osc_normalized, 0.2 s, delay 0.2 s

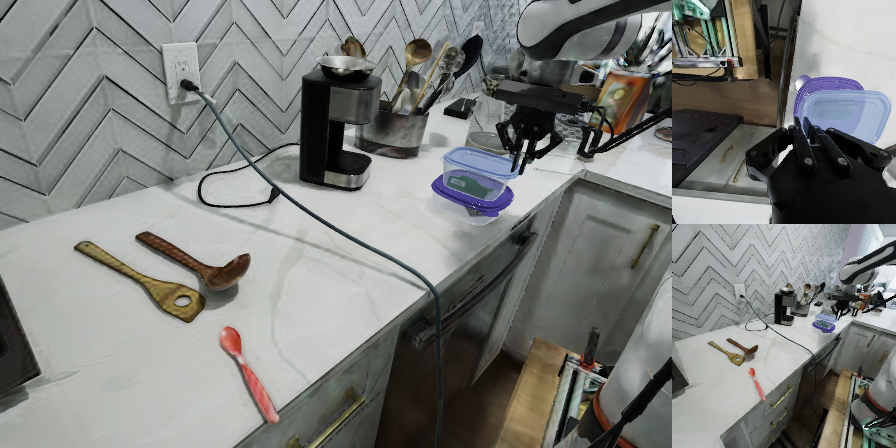R 295 -374 136, -3 1 -100, 100 -3 -3, 12. Camera 157 518 471, 46 -71 -53, -81 -58 7

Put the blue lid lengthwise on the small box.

[-0.002, 0.000, -0.001, 0.004, 0.007, -0.002, 0.45]
